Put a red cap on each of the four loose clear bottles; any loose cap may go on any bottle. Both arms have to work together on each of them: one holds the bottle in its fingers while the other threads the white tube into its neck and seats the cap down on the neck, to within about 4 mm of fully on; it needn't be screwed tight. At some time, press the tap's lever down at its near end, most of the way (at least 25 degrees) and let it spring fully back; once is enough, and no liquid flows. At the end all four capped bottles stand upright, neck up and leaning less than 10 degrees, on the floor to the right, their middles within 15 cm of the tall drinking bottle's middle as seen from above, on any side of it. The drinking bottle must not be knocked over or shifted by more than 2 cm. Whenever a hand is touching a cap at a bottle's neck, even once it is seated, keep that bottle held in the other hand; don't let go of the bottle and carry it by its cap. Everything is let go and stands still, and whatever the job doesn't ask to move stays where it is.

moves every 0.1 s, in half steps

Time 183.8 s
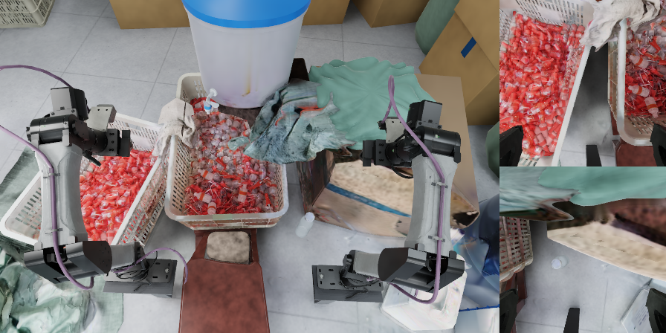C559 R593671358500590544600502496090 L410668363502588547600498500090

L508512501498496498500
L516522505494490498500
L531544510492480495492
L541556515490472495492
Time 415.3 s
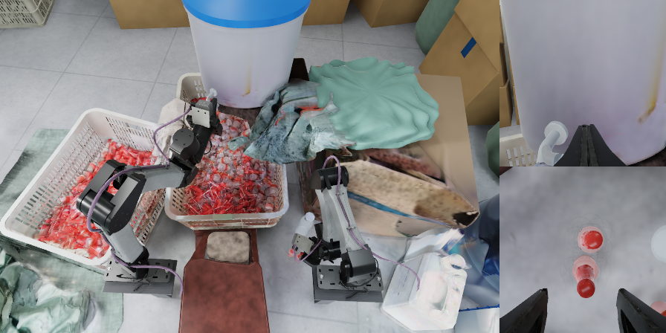C559 R562802323468593516547501588048 L478666407532477592594498467000

R496458506 L498552498488500507500
R498464502 L498552498488500507500
R498468502 L498552498489500509500
R498466502 L498552498489500509500
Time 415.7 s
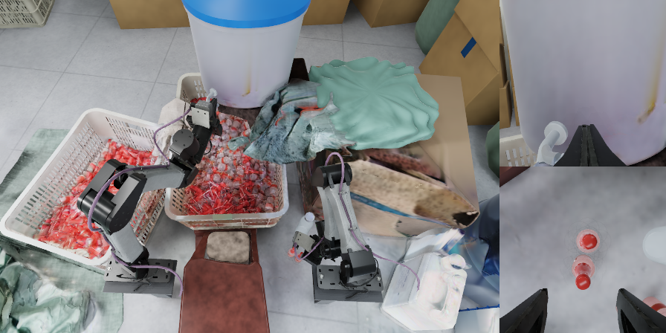C559 R561797323468593516547501588048 L478666406532476592594498466000

R498470502 L498552498487498509500
R498472502 L500550500487498509500
R498472502 L500540504488498507500
R498472502 L500530504490498507500
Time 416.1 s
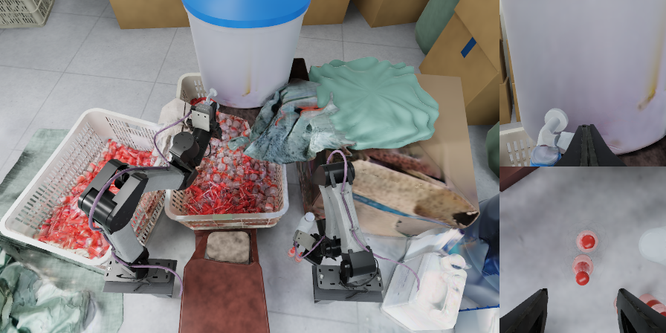C559 R561794323468593516547501588048 L477669406533478592594498466000

R498476502 L500524504492498505500
R500482500 L500522502492498505500
R500488502 L502522502492500505500
R498490502 L500520502494500504500
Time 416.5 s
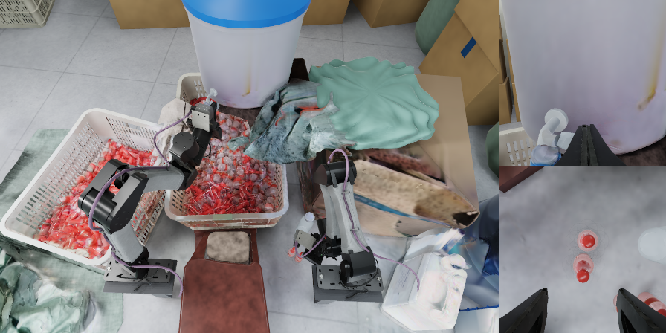C559 R562792323468593516547501588048 L477669406533478592594498466000

R498490502 L500518502494500504500
R498488504 L500518502494500504500
R498490504 L502518502494500504500
R498494504 L502518502494500504500
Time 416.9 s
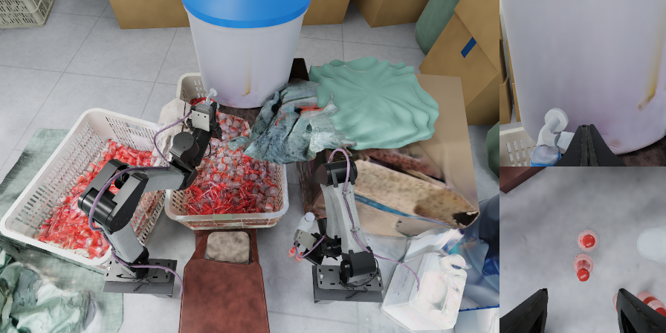C559 R562791323468593516547501588048 L477669406533478592594498466000

R498498504 L502518502494500504500
L500518502494500504500
L500518502494500504500
L502518502494500504500
L502518502494500504500
L500514502494500504500
L500510502494500504500
L500500502494500504500
L500490502494500504500
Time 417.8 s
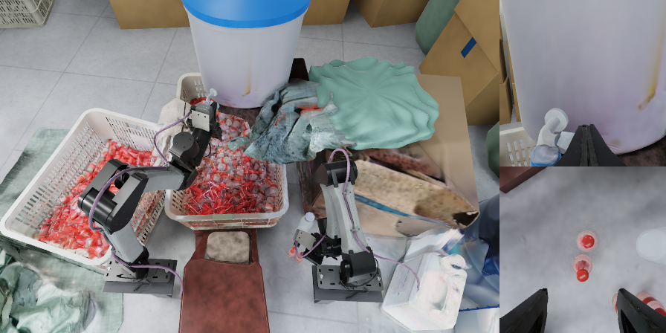C559 R561791323468593516546500589048 L477670406533479592594498466000

L502478502494500504500
L502466502
L500454496498500502516
L497440488502500500516
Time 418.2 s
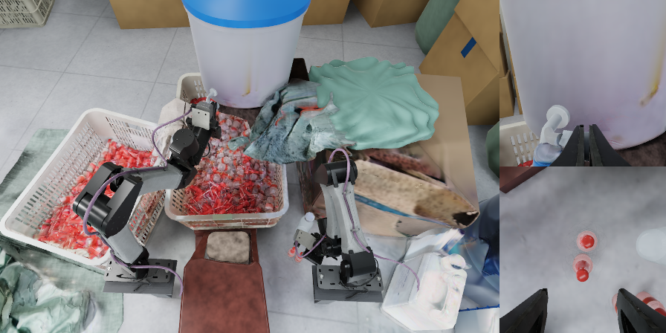C559 R561791323468593516546500589048 L477670406532485593595499467009

L487426461504500498540
L483406435508502495528
L481404431512502493532
L485398441519502490518
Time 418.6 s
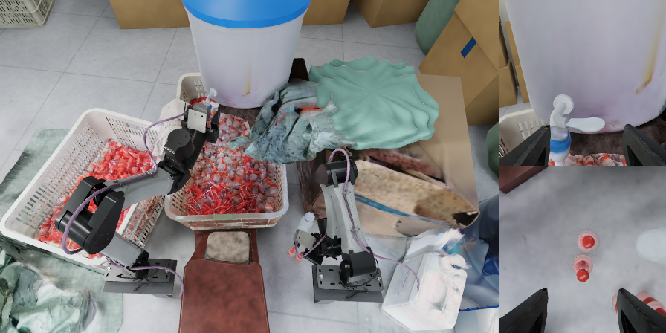C559 R561791323468593516546501589048 L475668400533493594594501467055

L489404459521500488510
L489416467521500488500
L489412465523500486500
L489402463525500484500
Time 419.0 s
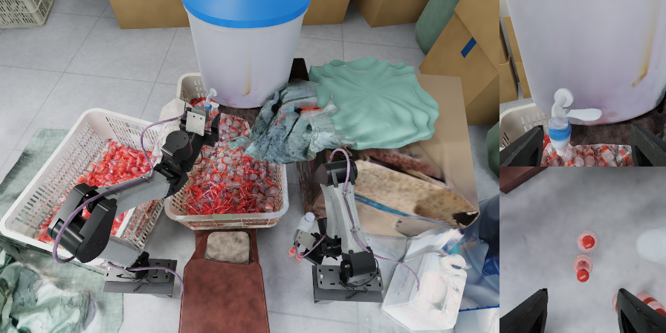C559 R561791323468593516546501589048 L474669397533496594594502467060

L487394463527500484500
L489394467529500484500
L490402473529500484500
L492406477527500484500
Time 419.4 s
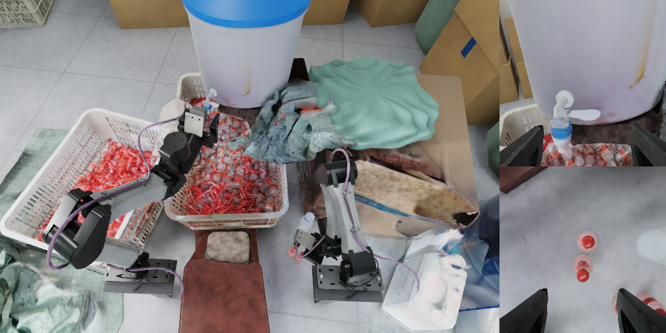C559 R561791323468593516546501589048 L473667395533496594594502467060

L492408479527500484500
L494404478529500484500
L494402478529500482500
L492408481527500484500
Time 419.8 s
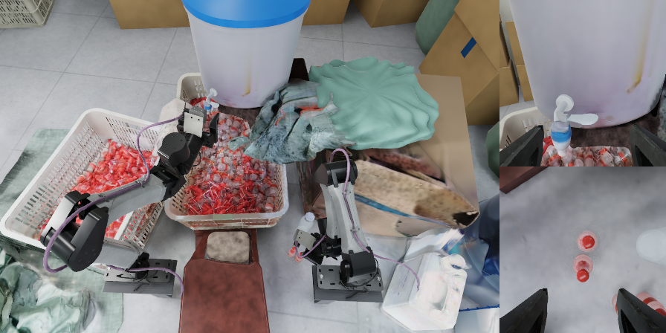C559 R561791323468593516546501589048 L473664394533493594594502467060

L493422488523500484500
L496444494517500489500
L500464500512500493500
L500474500508500495500
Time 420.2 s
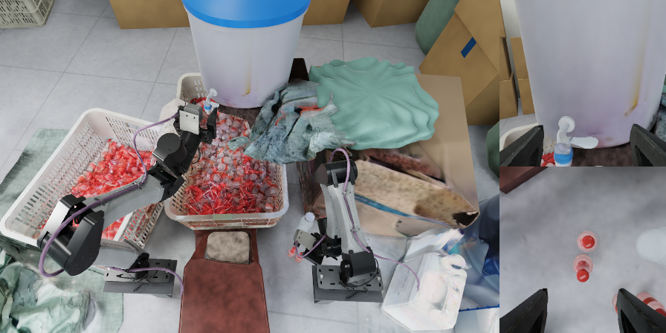C559 R561791323468593516546501589048 L472657392532484593594500467060

L500484502
L502496502
L502504502
L502506502
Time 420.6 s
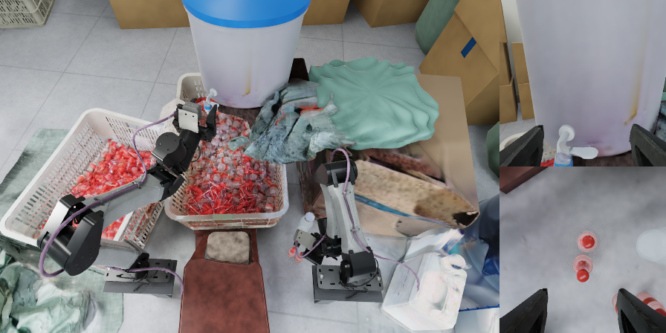C559 R561791323468593516546501589048 L472654392532482593594499467060

L502508502
L502508502
L502506502
L502506502
L502506502
L502508502
L502508502
L502508502
L502508502
L500506502
L500504502
hold
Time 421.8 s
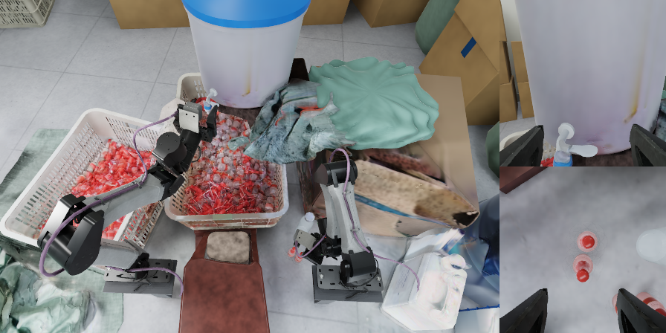C559 R561791323468593516546501589048 L473655393532483593594499467060

hold
hold
hold
hold
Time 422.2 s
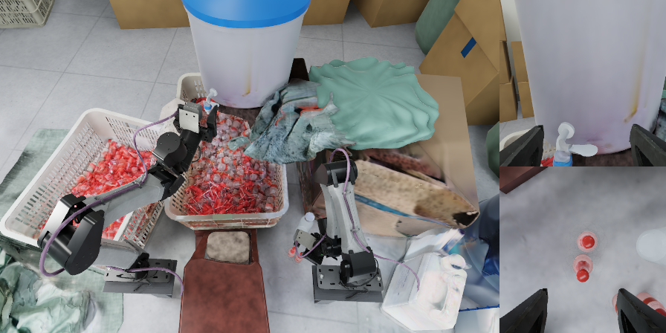C559 R561791323468593516546501589048 L473655393532483593594499467060

hold
hold
hold
hold
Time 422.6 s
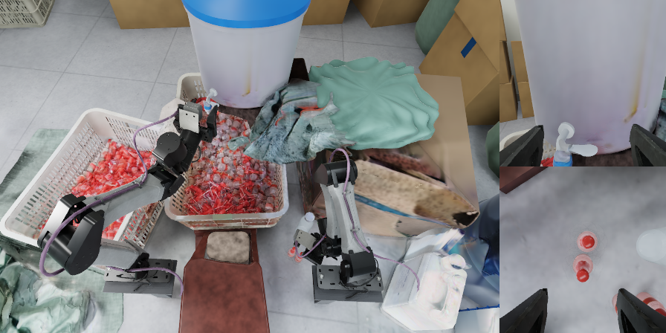C559 R561791323468593516546501589048 L473655393532483593594499467060

hold
hold
hold
hold
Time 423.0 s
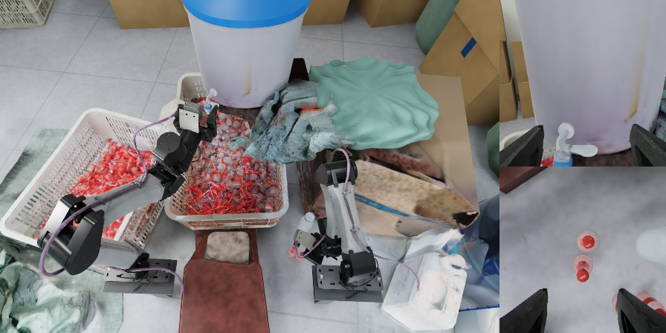C559 R561791323468593516546501589048 L473655393532483593594499467060

done
